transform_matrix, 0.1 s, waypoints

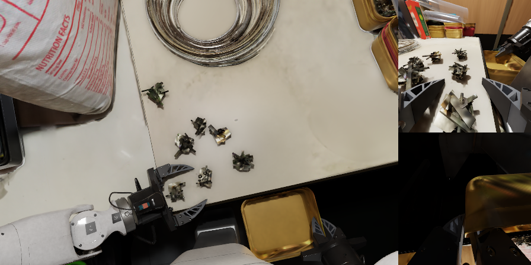R 24 -249 -33, 65 12 -75, -5 99 11, 3. L 155 24 15, 20 -91 -37, -98 -22 0, 88. Camera 165 -43 852, 14 4 -99, -17 -98 -7
right matrix: -0.759 -0.050 0.650 0.024 0.037 0.992 0.119 -0.249 -0.651 0.114 -0.751 -0.033; gripper: 0.003
left matrix: 0.081 -0.976 0.201 0.155 -0.366 -0.217 -0.905 0.024 0.927 -0.001 -0.374 0.015; gripper: 0.088

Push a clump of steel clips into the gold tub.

right matrix: -0.758 -0.050 0.650 0.024 0.036 0.992 0.119 -0.249 -0.651 0.114 -0.751 -0.033; gripper: 0.000
left matrix: 0.081 -0.977 0.198 0.156 -0.362 -0.214 -0.907 0.022 0.929 0.001 -0.371 0.012; gripper: 0.089
